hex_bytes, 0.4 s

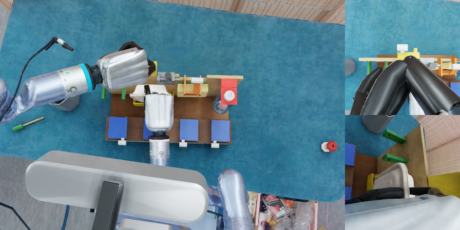R -81 876 215, -57 59 57, 7 -66 75, 6, tips -10 97 100, -33 106 139, -35 76 91, -47 74 74, -60 69 60. L -93 679 253, 1 90 43, 100 0 -3, 54, tips 12 88 129, 30 128 149, 31 83 91, 43 85 73, 56 79 58. Camera 1107, 0 98 17, 100 0 0

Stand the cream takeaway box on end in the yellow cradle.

7C88498538717F4846FFF8008008008008008008008008008008008008008008008008008008008008007FA800800800800800800800800800800800800800800800
